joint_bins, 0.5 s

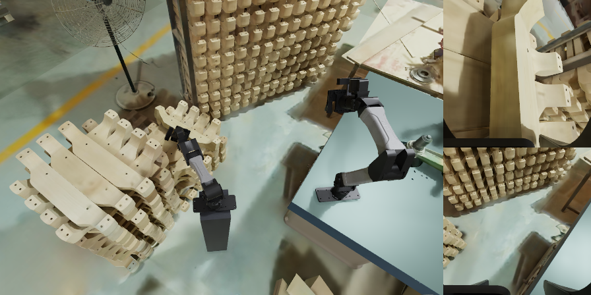R joints -1 71 71 -42 1 0, 332 -299 234, 74 -2 -67, -2 -100 1, 74. L joints 20 202 146 27 7 -51, 630 457 -287, 86 17 -47, 49 -49 72, 58. Camera -394 301 1109, 54 -5 -84, -9 -100 1

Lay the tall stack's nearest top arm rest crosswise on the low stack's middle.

128 128 128 128 128 128 255 142 91 56 155 134 145 195
